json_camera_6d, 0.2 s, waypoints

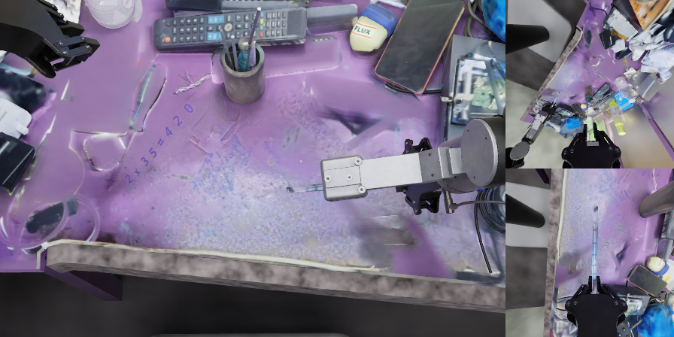R 191 16 799, -12 13 98, -7 -99 12, 9. L -158 -117 568, 40 -3 92, -60 -76 24, 15. Camera 851, 1 -30 -95
{"right": {"position": [0.191, 0.016, 0.799], "rotation": [-0.990, 0.057, -0.131, -0.073, -0.990, 0.120], "gripper": 0.009}, "left": {"position": [-0.158, -0.117, 0.568], "rotation": [-0.691, 0.648, 0.321, -0.602, -0.761, 0.242], "gripper": 0.015}}

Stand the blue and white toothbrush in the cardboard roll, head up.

{"right": {"position": [0.172, 0.005, 0.781], "rotation": [-0.967, 0.190, -0.170, -0.194, -0.981, 0.006], "gripper": 0.000}, "left": {"position": [-0.158, -0.117, 0.568], "rotation": [-0.690, 0.648, 0.321, -0.602, -0.761, 0.242], "gripper": 0.014}}
